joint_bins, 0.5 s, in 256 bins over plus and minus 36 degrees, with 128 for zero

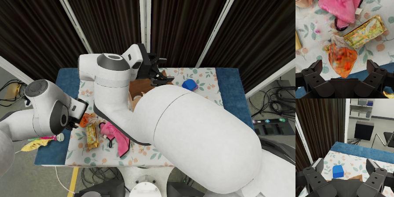R joints 18 17 23 -104 -62 83 82, 554 -79 340, 29 -85 -44, -94 -33 1, 80. L joints 0 -6 13 -154 2 148 70, 400 334 123, -1 0 -100, -97 25 0, 85. Camera 198 -21 880, 39 3 -92, 4 -100 -1

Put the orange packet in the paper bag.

110 103 129 137 169 149 93 241 126 152 129 127 118 152 137 255
